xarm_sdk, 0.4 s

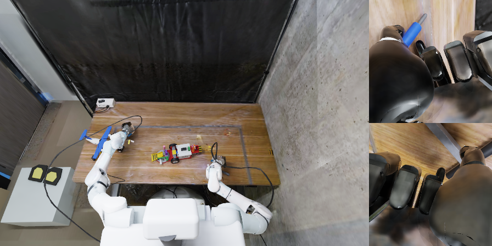R 398 -292 47, -12 -21 -97, -88 47 1, 37, tips -30 -137 240, -28 -185 241, -7 -144 142, 13 -146 138, 32 -150 128. L 711 411 17, 35 61 -71, 86 -50 -1, 28, tips -32 150 231, -33 185 232, -12 152 144, 5 158 133, 24 162 123. Camera -106 -29 1373, 55 -2 -83, -2 -100 2
right.set_servo_cartesian([397.6, -291.5, 46.7, 179.4, -13.9, -117.9])
right.set_gripper_position(335)
right.move_thumb(-30.0, -137.2, 239.8)
right.move_index(-27.8, -184.8, 241.1)
right.move_middle(-7.5, -144.1, 141.8)
right.move_ring(12.5, -146.0, 137.6)
right.move_little(32.2, -149.6, 128.1)
left.set_servo_cartesian([711.1, 410.9, 16.7, -179.5, -45.1, 59.4])
left.set_gripper_position(250)
left.move_thumb(-32.3, 149.9, 231.4)
left.move_index(-33.4, 185.5, 231.9)
left.move_middle(-12.3, 152.4, 143.9)
left.move_ring(5.3, 158.4, 133.0)
left.move_little(24.1, 162.5, 123.1)

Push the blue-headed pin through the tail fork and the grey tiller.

right.set_servo_cartesian([397.5, -291.4, 46.7, 179.4, -13.9, -118.0])
right.set_gripper_position(357)
right.move_thumb(-29.9, -137.5, 239.8)
right.move_index(-27.6, -184.1, 241.0)
right.move_little(32.1, -149.7, 128.0)
left.set_servo_cartesian([711.5, 410.5, 11.0, -179.5, -45.2, 59.5])
left.set_gripper_position(268)
left.move_thumb(-32.1, 150.2, 231.3)
left.move_index(-33.3, 185.1, 231.7)
left.move_middle(-12.2, 152.3, 144.0)
